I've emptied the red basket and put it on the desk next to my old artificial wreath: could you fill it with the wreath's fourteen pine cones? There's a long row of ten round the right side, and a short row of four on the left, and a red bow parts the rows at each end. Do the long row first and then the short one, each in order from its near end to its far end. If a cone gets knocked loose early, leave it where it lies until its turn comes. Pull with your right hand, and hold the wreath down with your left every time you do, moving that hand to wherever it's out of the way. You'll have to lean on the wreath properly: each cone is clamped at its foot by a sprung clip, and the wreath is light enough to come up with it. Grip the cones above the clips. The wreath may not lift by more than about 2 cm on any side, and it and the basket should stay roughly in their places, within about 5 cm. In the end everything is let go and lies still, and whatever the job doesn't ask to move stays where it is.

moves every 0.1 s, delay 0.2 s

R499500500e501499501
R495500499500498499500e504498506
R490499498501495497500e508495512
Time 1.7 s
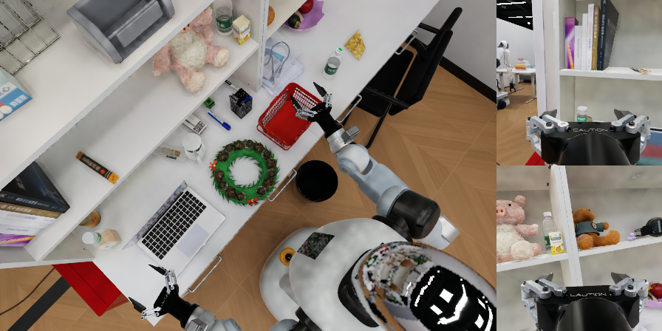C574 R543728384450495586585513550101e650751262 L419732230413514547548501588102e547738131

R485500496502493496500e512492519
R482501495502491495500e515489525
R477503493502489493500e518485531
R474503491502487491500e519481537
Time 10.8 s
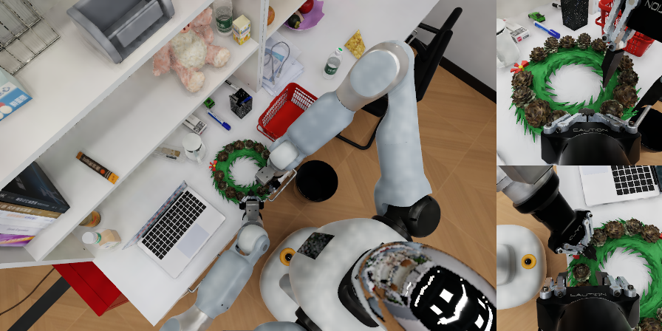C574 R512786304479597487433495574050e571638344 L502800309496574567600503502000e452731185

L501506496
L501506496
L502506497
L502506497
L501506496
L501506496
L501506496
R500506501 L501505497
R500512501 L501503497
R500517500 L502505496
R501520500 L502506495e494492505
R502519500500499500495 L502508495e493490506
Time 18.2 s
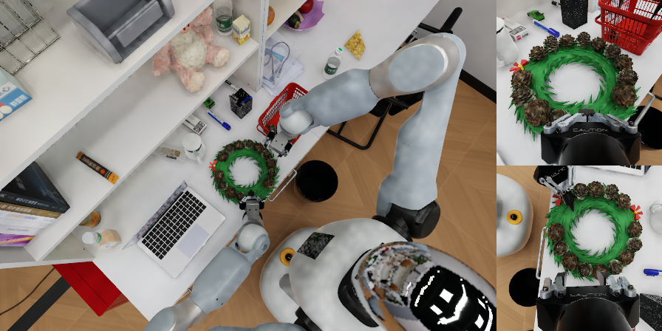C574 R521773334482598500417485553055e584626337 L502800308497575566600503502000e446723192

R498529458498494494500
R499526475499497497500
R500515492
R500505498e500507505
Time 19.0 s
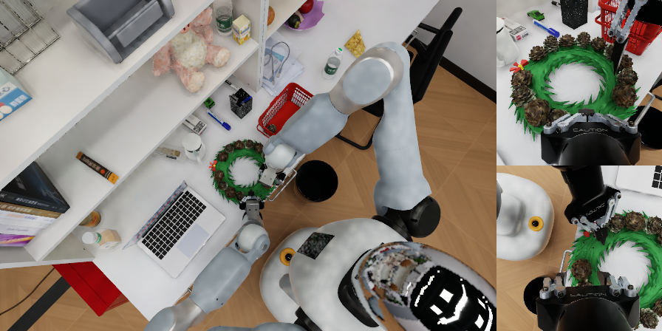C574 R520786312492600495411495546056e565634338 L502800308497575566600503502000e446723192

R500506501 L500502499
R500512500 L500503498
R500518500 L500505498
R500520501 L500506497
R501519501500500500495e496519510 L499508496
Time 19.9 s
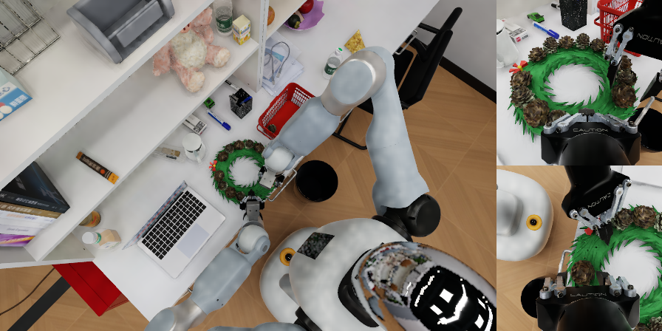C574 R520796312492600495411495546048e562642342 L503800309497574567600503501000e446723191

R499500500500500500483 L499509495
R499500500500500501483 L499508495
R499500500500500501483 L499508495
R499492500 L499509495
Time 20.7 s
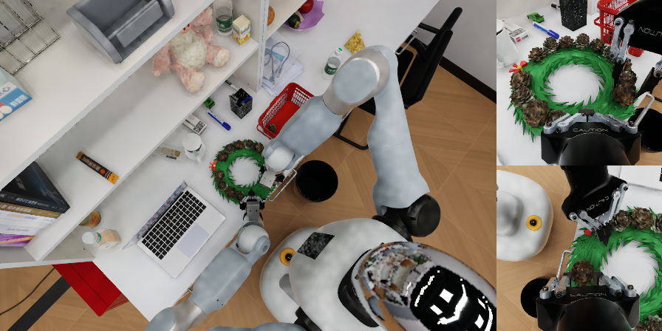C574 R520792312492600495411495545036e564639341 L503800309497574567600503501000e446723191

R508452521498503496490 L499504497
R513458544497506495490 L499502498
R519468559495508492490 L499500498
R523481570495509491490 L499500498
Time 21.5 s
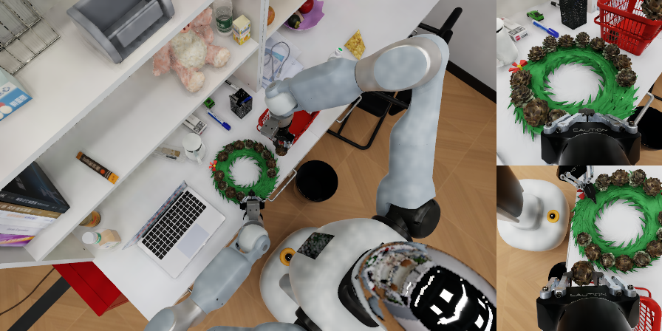C574 R532769342508598483418516555036e581629340 L503800308497575566600503501000e446723192

R515503542499505496490
R507502520499502498490
R504501507
R502500500
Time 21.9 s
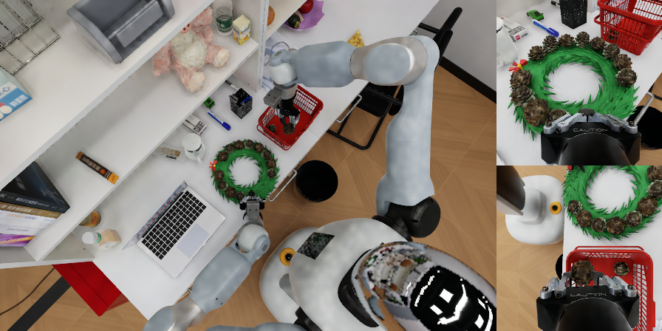C574 R538770361513597479423523559036e581636345 L503800308497575566600503501000e446722193

R502500500
R502500500
R502500500
hold
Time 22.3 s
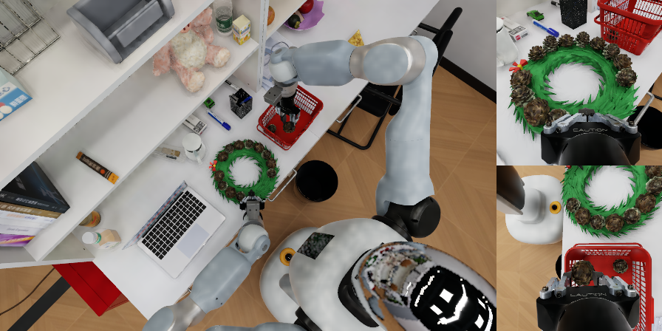C574 R539770362513597478423524560036e580637345 L503800308497575566600503501000e446722193

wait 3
R500512501500499500490
R500524502500498500490
R500547501
R498562500500499500490
R500561498
R500551498
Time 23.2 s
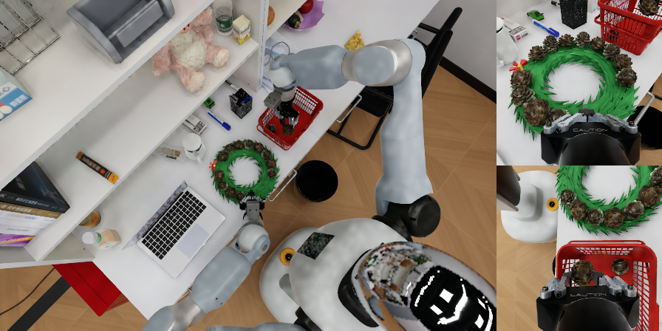C574 R539783363513597479422523558036e577644348 L503800308497575566600503501000e446722193

R498536500
R498527499
R497513500501499500514
R497505499500499500508
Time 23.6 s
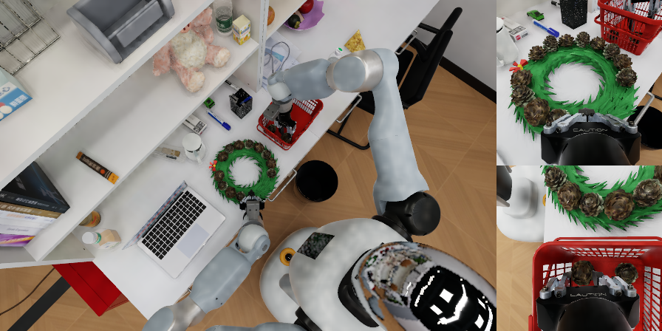C574 R540801363514597478422524558036e571656352 L503800308497575566600503501000e446722193

R497500500500500500506
R498500500
R498500499
R498500499
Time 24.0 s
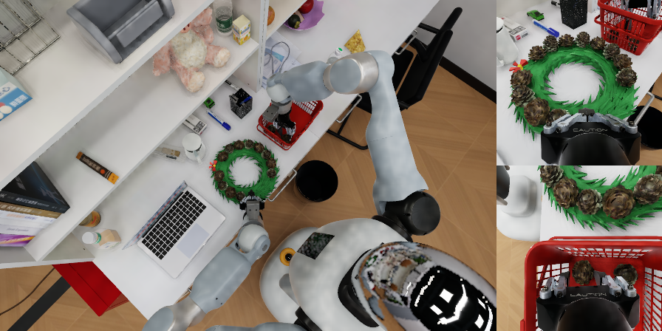C574 R539803363514597479422524558044e569658352 L503800308497575566600503501000e446722193

R498500499
hold
hold
hold
hold
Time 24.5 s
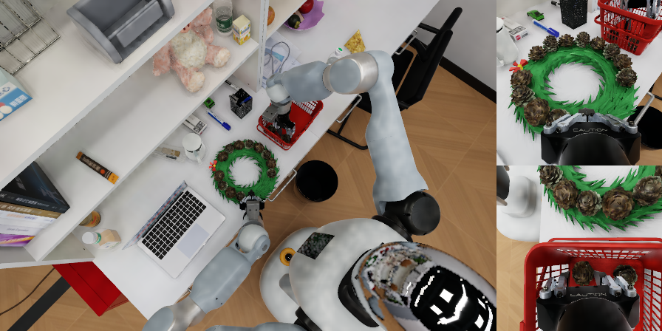C574 R539803363514597479422524558044e570658352 L503800308497575566600503501000e446722193

R500489500500499500500
R500478500501499501500
R499456502501498502500
R502441501501497502500
R497436494502495503500
R494438484502494504500
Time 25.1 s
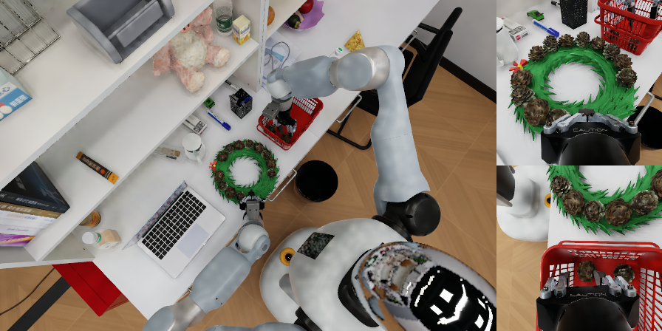C574 R539791362514597479421523556044e573650350 L503800308497575566600503501000e446722193

R488462463503490507500
R481483447505486509500
R480500432504483509506
R478504433504482510506
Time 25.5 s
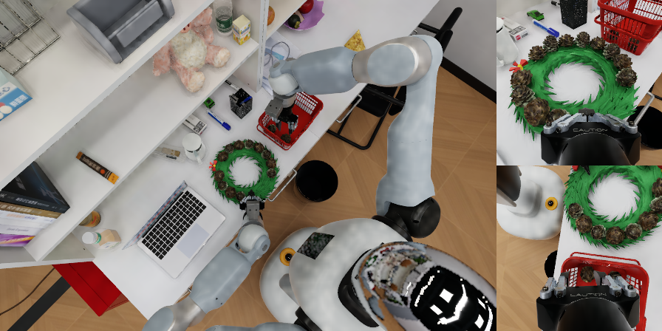C574 R534772354507599486414513548044e581633343 L503800308497575566600503501000e446722193

R483520440503483509500
R485532447503485508500
R494533463501490504500
R498527477500495501500
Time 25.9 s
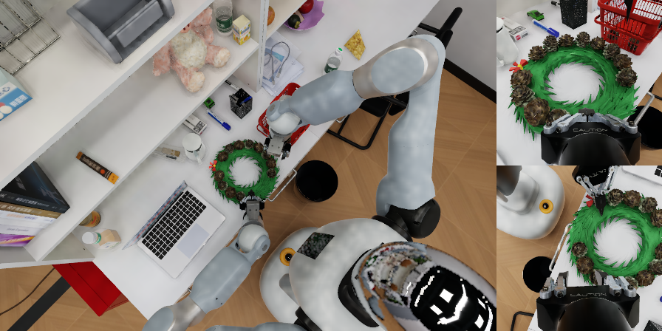C574 R525777330495600493404497528049e578629339 L503800308497575566600503501000e446722193

R499515492
R500505496
hold
hold
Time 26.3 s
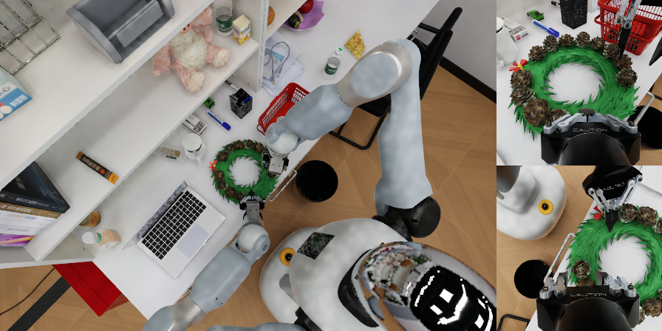C574 R524786322494600493402495522049e571634340 L503800308497575566600503501000e446722193

R500506500 L500501500
R500512500 L500503499
R501518500 L500504498
R501520501 L500506497
R501519501500500500495 L500507496
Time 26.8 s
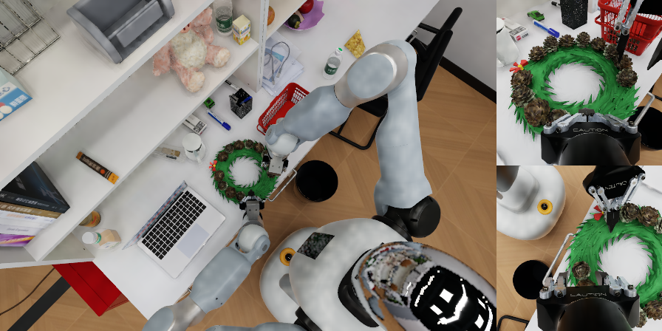C574 R523789322493600493402495521049e569636341 L502800308497575566600503502000e446722193

R501517502500500500495 L501509495
R501509502500500500470 L501509495
R502503501500500499472 L501508494
R501500501501500500480 L501508494
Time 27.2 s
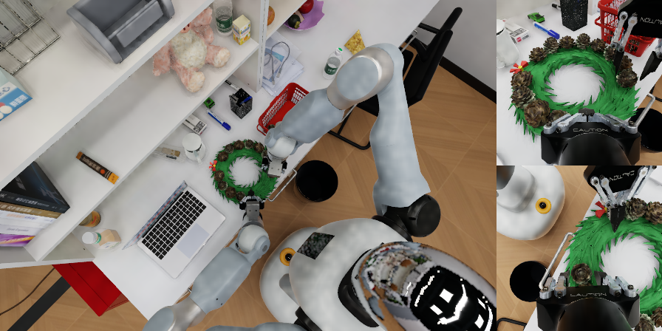C574 R523795322493599493402495521042e566641343 L502800309496574567600503502000e446722192

R501500501501500500488 L501508494
R501500501500500500488 L501508494
R501500501500500500488 L501508494
R501494501 L501508494
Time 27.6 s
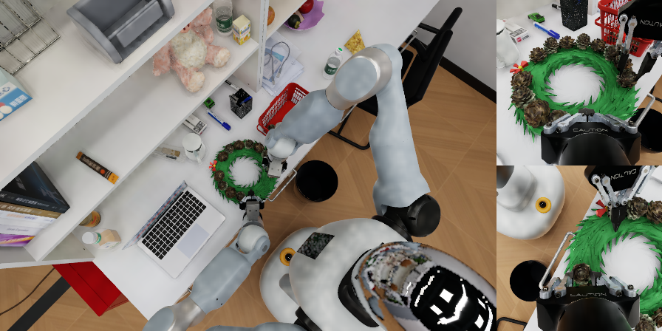C574 R523796322493600493402494521030e565641343 L502800309496574567600503502000e446722192

R501487501 L501508494
R500482501 L501508494
R499480500 L501508494
R501468501 L501506495
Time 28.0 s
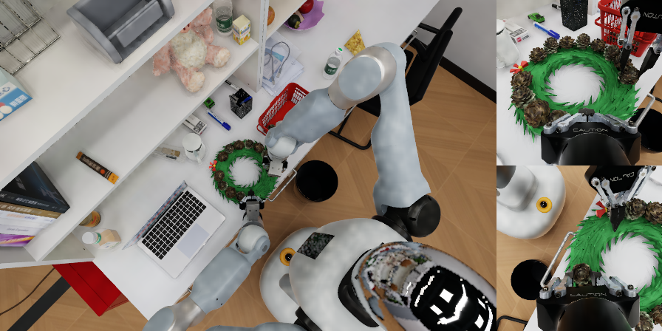C574 R524793323493600494402495521030e567638342 L502800309496574567600503502000e446722192

R501457503 L501504496
R507455521498507496490 L501502497
R515458535496513492490 L501499498
R517472553497516492490
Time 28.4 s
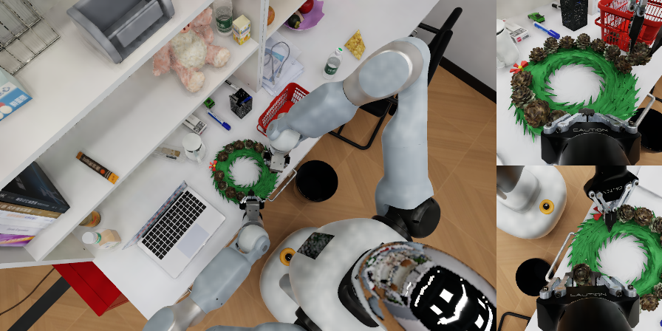C574 R525779324495600493403497523030e575630339 L502800309496574567600503502000e446722193

R520485558497515493490
R524496560496514493490
R525501560496514493490
R525503559497513493490
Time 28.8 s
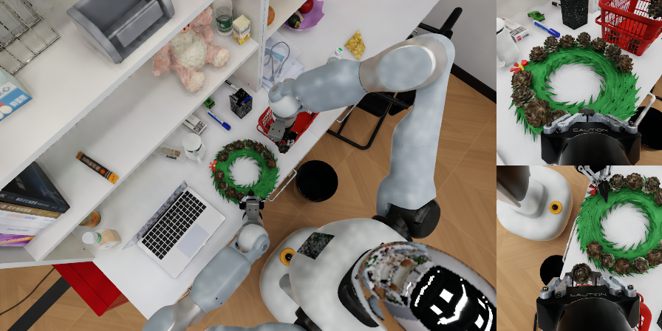C574 R534769343506599487409511541030e583628339 L502800309496575566600503502000e446722193

R524503559498512493490
R517502545498510495490
R512502532499507497490
R505501515499503499490
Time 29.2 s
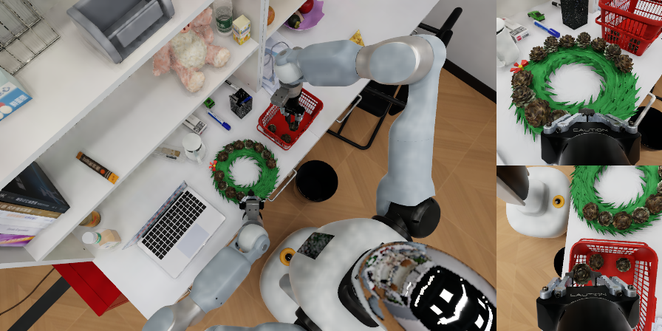C574 R543770365513597480419522554030e583635344 L502800309496575566600503502000e446722193

R502501505
hold
hold
hold
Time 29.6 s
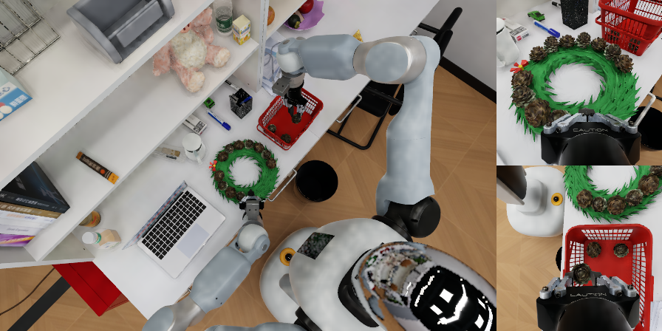C574 R545770370514597479422524557030e582639347 L502800309496575566600503502000e446722193

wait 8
R500512501
R501524502
R502545501
R501560502
R502559499
R501549500
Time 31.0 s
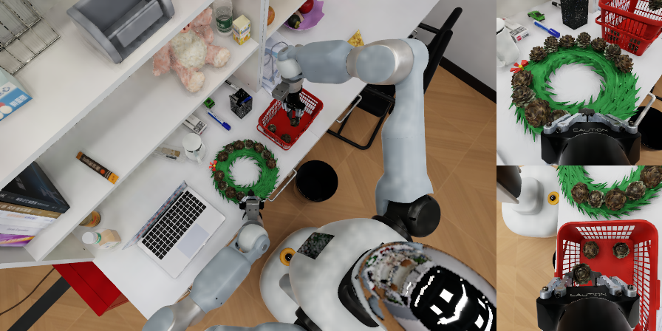C574 R546783371513597479422524558030e579645349 L502800309496575566600503502000e446722193

R498534501
R499525501
R497512502501500500514
R497504502501500500508
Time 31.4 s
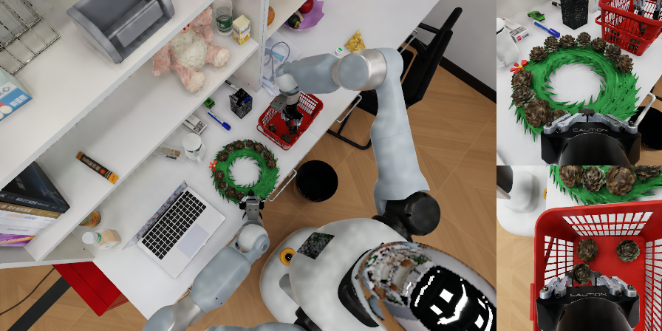C574 R547801370514596478422525558030e574657353 L502800309496575566600503502000e446722193

R497499502501500500506
R497499502
R497499501
R498499501
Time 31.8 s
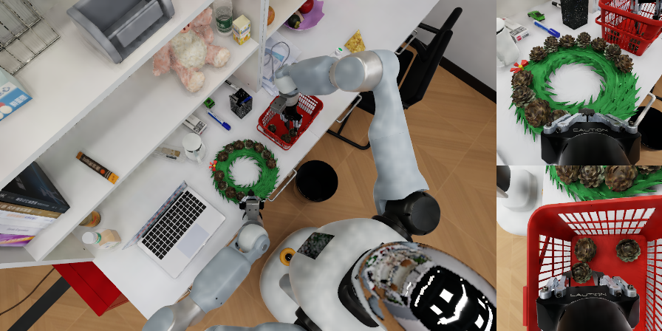C574 R547803371514597478422525558038e573659354 L502800309496575566600503502000e446722193

hold
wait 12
R500488500500499501500
R500475500
R501452502501497501500
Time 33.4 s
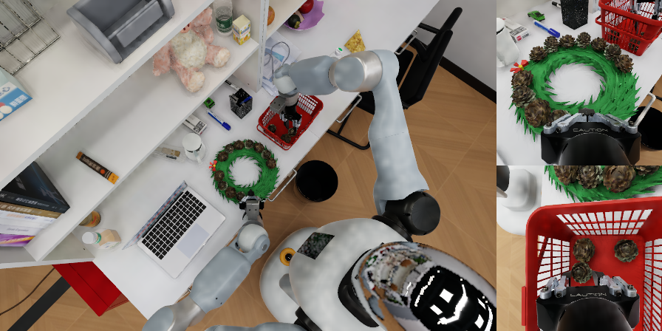C574 R546802371514597479422524558038e573658353 L502800309496575566600503502000e446722193

R503438501501495502500
R493437490502490505500
R488445477502486506500
R477469455502478508509
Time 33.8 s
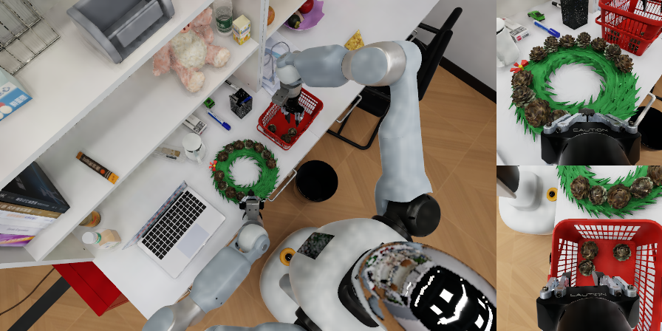C574 R545783370513597481418521553038e579645349 L502800309496575566600503502000e446722193

R468489444503473511509
R466500432502471511513
R467501433502472511509
R474516445502478508508
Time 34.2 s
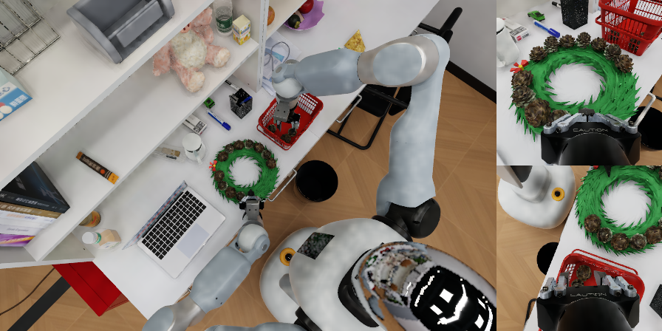C574 R535772354504599489404507526046e582631342 L502800309496575566600503502000e446722193

R481531457501483506500
R492537473500490502500
R498533485500496500500
R500519496
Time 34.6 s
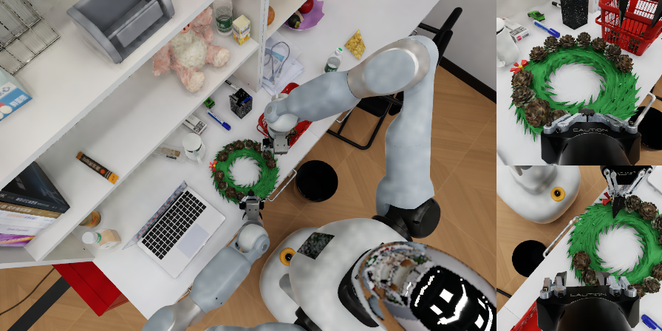C574 R524779335495600492400495498055e576630339 L502800309496575566600503502000e446722193

R501507499
hold
hold
hold
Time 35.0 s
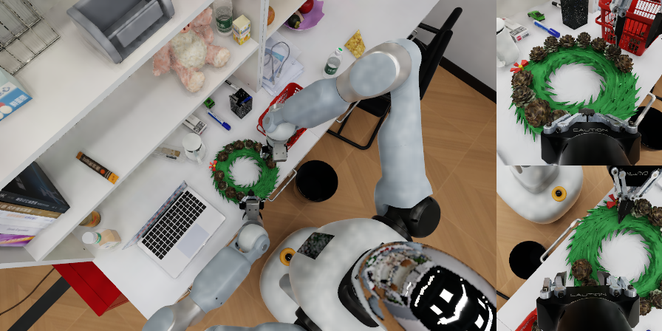C574 R524786333496600492400495495055e571635341 L502800309496575566600503502000e446722193

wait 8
R500506500 L501502498
R500512500 L501503498
R501517499 L501504497
R500519500 L501506496
R501518500500499500496 L501507495
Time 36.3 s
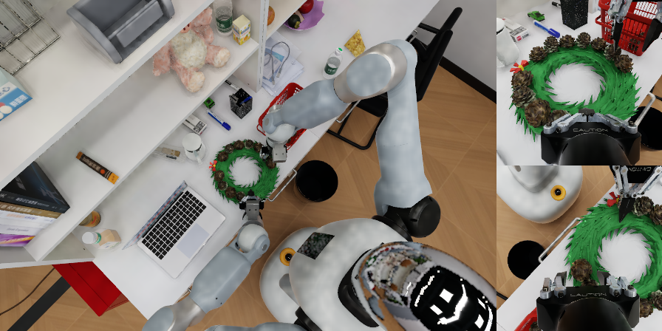C574 R524789333495600492400495495055e570637342 L502800309496575566600503502000e446722193

R501516500 L501509495
R501509500500500500463 L501508495
R501504500500500499465 L501508494
R501500501500500499475 L501508494
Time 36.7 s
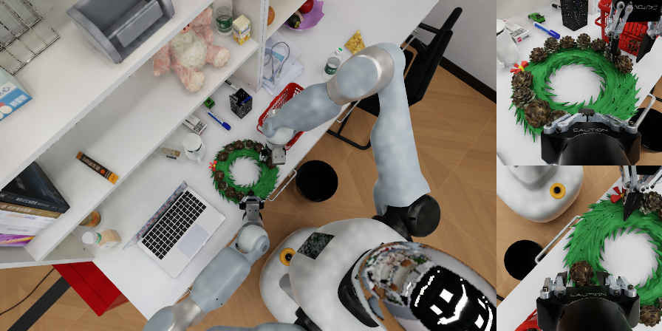C574 R524795333495600492400494495048e567641344 L502800309496574567600503502000e446722192

R500500501500500500481 L502508494
R500500501500501500481 L502508494
R500500501500501500481 L502508494
R500493501 L502508494
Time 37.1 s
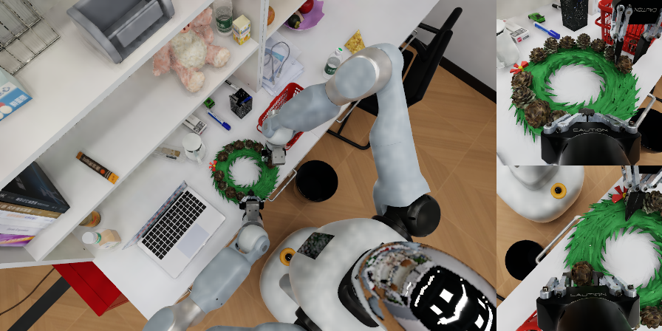C574 R524796333495600492400495495037e566641344 L502800309496574567600503502000e446722192

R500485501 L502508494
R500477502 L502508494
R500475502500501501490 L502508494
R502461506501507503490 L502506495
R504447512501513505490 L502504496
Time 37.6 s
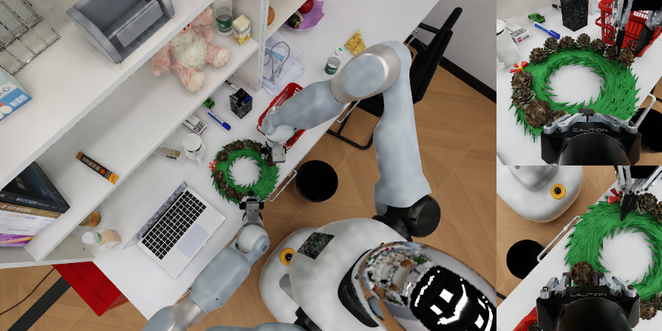C574 R523790334495600492400495495037e570637342 L502800309496574567600503502000e446722192

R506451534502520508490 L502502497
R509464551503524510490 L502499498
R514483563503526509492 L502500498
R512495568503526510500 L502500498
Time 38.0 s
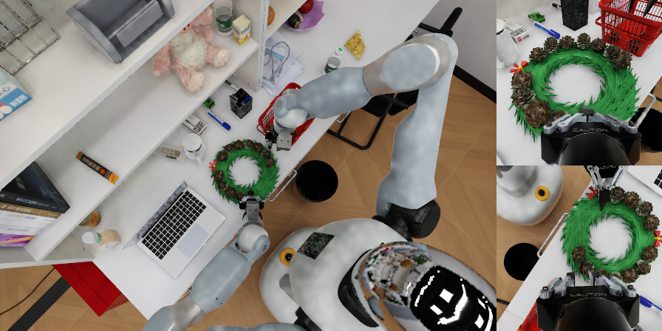C574 R525772343485599497402486516023e587628339 L502800309496574567600503502000e446722193

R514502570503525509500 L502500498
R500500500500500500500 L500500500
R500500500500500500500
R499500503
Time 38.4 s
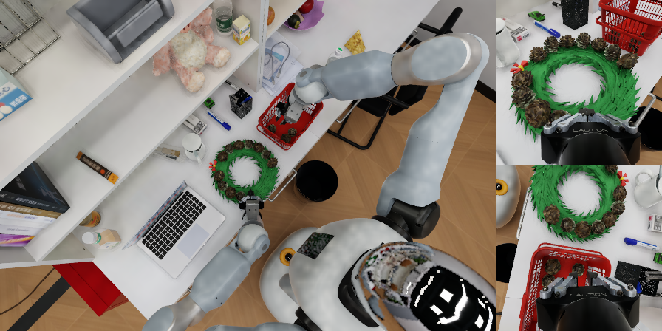C574 R529770366475596507414474544018e601630342 L502800309496575566600503502000e446722193

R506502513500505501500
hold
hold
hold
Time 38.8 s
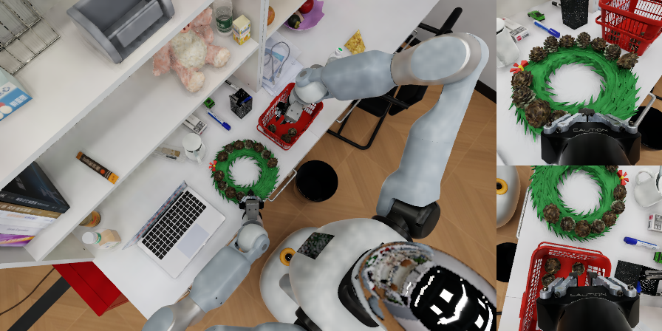C574 R528770367474596507415474545018e601630342 L502800309496575566600503502000e445722193

R498500489499494498506
R497501480499489497506
R495503463499479494519
R495505448498471491516
R493505442497468490525
R494507444497468490518
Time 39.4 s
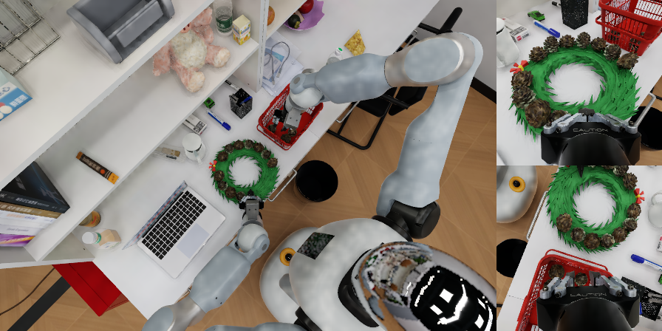C574 R527771357479598501406480526031e595628340 L502800309496575566600503502000e445722193

R495519454498474492516
R496531463499480494508
R499533476498487496505
R500528486499493497500
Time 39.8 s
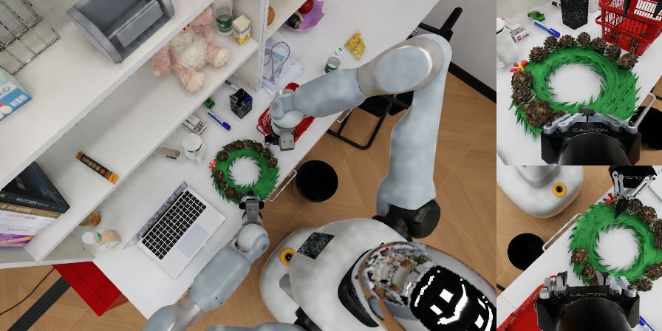C574 R525776338492599493401492487055e580628338 L502800309496575566600503502000e445722193

R500515496
R500505498
hold
hold
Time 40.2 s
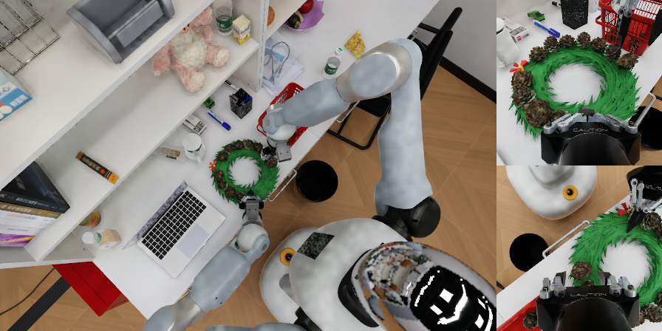C574 R525785333497600491402495478058e571633340 L502800309496575566600503502000e445722193

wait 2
R500506499 L501501499
R500512500 L502503497
R501518499 L502504497
R501520500 L502505496
R502519500499500500495 L502507495
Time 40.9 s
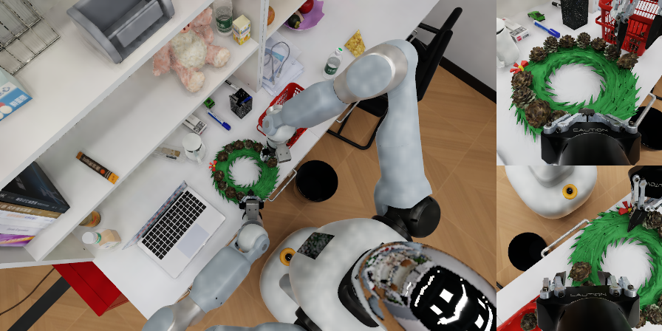C574 R525788333496600491403495478058e569635341 L502800309496575566600503502000e446722193

R502517501499500500495 L502508494
R502510501500500499461 L502508494
R502503501500500499464 L502508495
R501500501500500500474 L502508495
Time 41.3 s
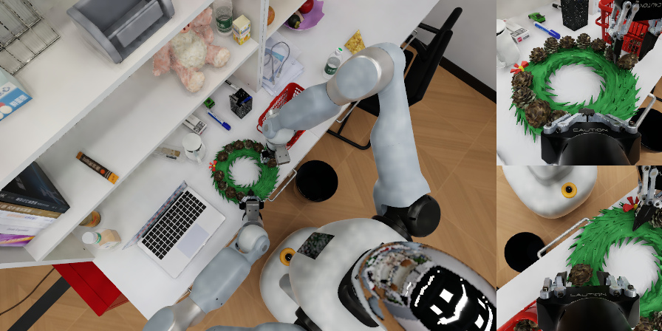C574 R525795332496599491403494478049e566640343 L502800309496574567600504502000e446722192

R501500500500501500476 L502508494
R501500500500501500476 L502508494
R501500500500500500476 L502508495
R501493500 L502508495
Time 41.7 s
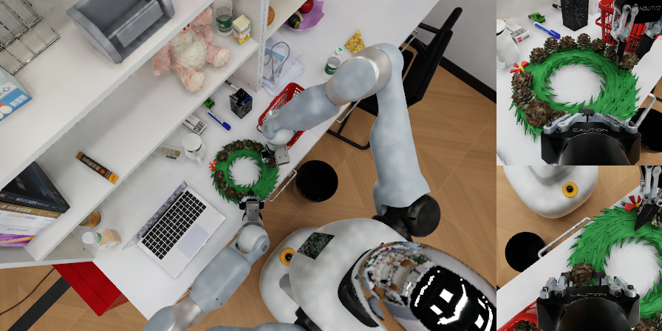C574 R525795333497600491403495478042e566640343 L502800309496574567600504502000e446722192

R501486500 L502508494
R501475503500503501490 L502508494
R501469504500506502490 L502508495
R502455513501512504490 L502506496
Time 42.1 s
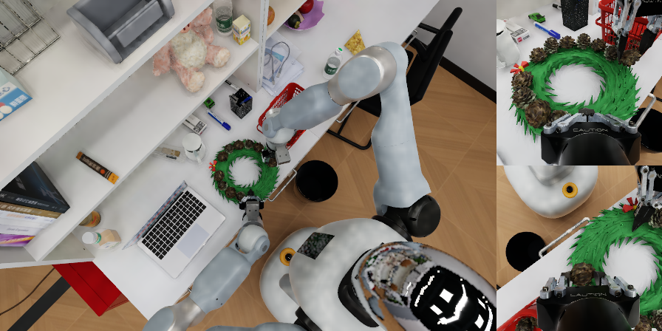C574 R525791333496600491403494478042e568637342 L502800309496574567600504502000e446722192

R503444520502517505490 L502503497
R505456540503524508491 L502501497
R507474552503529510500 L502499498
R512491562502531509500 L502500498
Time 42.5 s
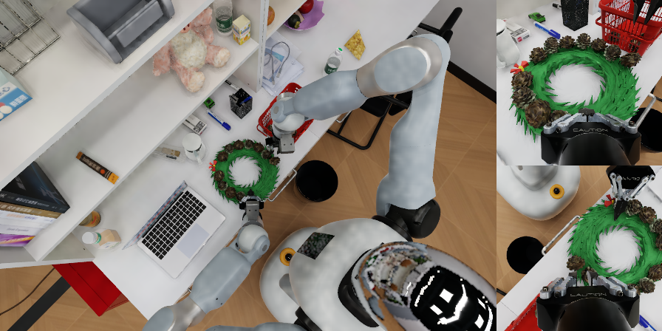C574 R525774339488599494401488498019e582628339 L502800309496574567600504502000e446722193

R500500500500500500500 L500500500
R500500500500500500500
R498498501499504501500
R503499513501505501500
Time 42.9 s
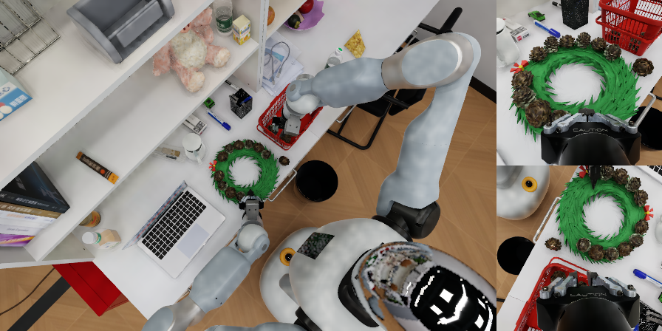C574 R527770351480598499404481520018e594627339 L502800309496575566600503502000e445722193

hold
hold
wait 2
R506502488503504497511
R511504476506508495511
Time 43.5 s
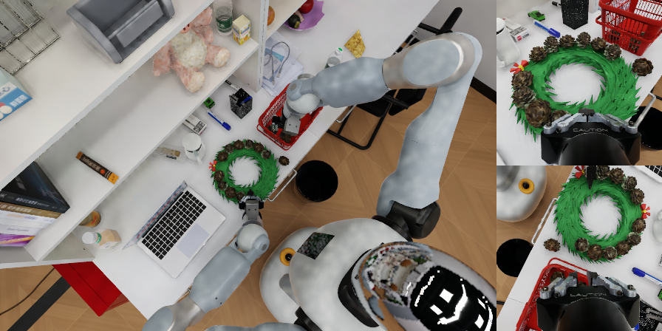C574 R527770353479598500405480523018e594626339 L502800309496575566600503502000e445722193

R519509451511512490535
R526514439515517485530
R522531450508509488524
R513545475502501495509e447523506
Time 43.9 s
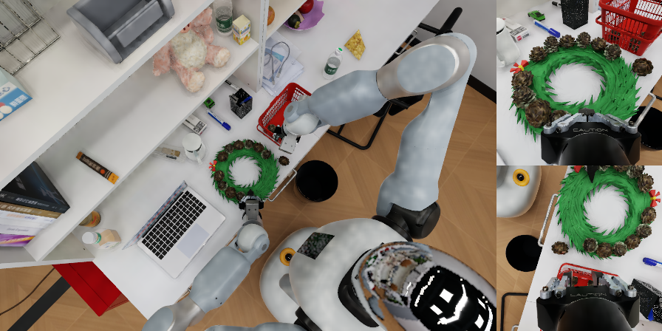C574 R532772343491598518409485538043e587624335 L502800309496575566600503502000e445722193

R508544495e457524506
R507536503
R503520504
R502507501
